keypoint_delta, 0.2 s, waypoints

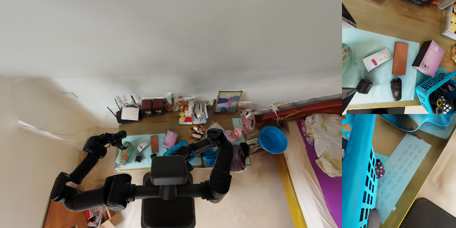R 143 1351 187, 29 93 20, -77 36 -53, 37. L -322 1156 260, 49 87 10, 20 0 -98, 90. Camera 1396, 1 92 39, 100 -1 0

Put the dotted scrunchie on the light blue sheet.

R501508500496501498503498503 L500500500499500504501500496
